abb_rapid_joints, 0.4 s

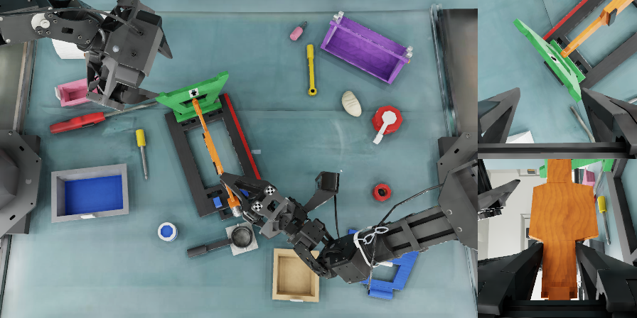R joints 23 34 29 65 -77 65, -10 17 95, 64 77 -1, -2 0 -100, 29. L joints 29 -15 34 -20 42 63, 144 129 184, 4 -52 -85, -92 31 -24, 59. Camera -155 2 783, 26 0 -97, 1 -100 0
T_ROB_R: MoveAbsJ [23.0,34.0,29.4,64.9,-77.3,65.2], vmax, fine, tool0;
T_ROB_R: g_MoveTo 29.5;
T_ROB_L: MoveAbsJ [29.4,-14.7,33.7,-20.1,42.4,63.2], vmax, fine, tool0;
T_ROB_L: g_MoveTo 58.6;

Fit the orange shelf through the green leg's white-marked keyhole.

T_ROB_R: MoveAbsJ [21.9,35.1,29.3,64.1,-78.1,65.2], vmax, fine, tool0;
T_ROB_R: g_MoveTo 0.0;
T_ROB_L: g_MoveTo 59.6;
